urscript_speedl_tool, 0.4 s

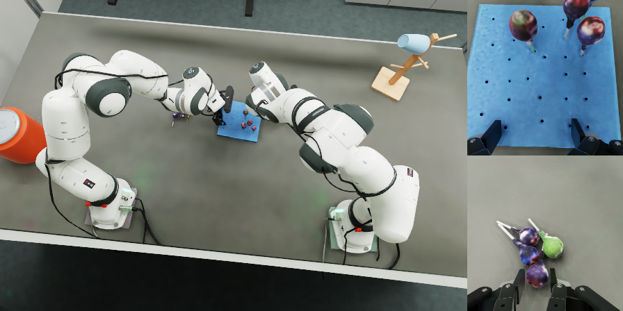R 285 1181 628, 51 84 -19, -33 -1 -95, 34. L -21 1188 634, 37 93 -5, -14 0 -99, 85. Camera 1206, 2 94 34, 100 -2 0

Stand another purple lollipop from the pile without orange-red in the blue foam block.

speedl(in_tool([-0.002, 0.000, 0.022, 0.00, 0.00, 0.00]), a=5) # right
rq_move(157) # right
speedl(in_tool([0.000, 0.000, 0.000, 0.00, 0.00, 0.00]), a=5) # left
rq_move(14) # left
